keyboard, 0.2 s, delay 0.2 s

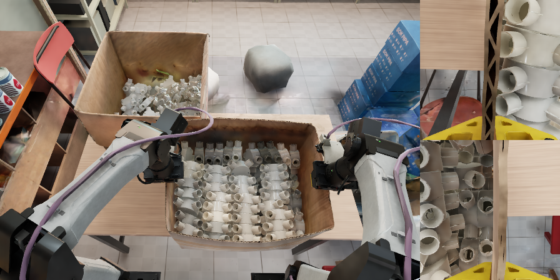R 301 635 264, -6 98 18, 100 7 -4, 4. L -111 636 280, 4 99 12, 100 -5 5, 4. Camera 993, 0 85 53, 100 0 0

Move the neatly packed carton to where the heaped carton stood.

R> a51 w8 i1 x4 L> a47 f1 w3 l1 x4
